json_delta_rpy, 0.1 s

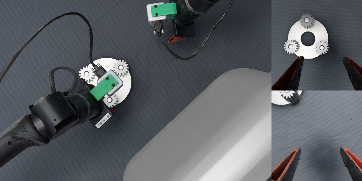R 345 -229 94, 20 27 -94, 79 -62 0, 66. L 329 31 116, 0 -35 -94, -100 4 -1, 65. Camera 198 42 921, 11 -11 -99, -70 -71 0

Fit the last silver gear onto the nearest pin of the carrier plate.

{"left": {"position": {"x": 0.0, "y": -0.4, "z": 0.6}, "grip": 0.73}}
